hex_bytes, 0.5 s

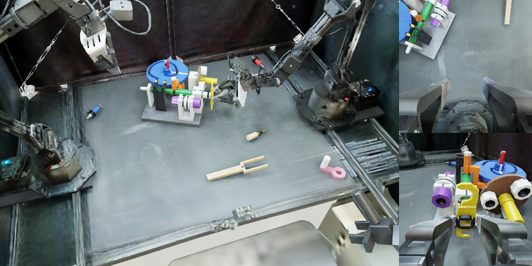R 51 767 872, -90 41 16, 15 -5 99, 28. L -220 513 698, 36 93 11, 29 0 -96, 39. Camera 864, 0 74 67, 100 0 0

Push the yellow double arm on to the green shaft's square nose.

812808820800800800FFF8008008008008008005AE
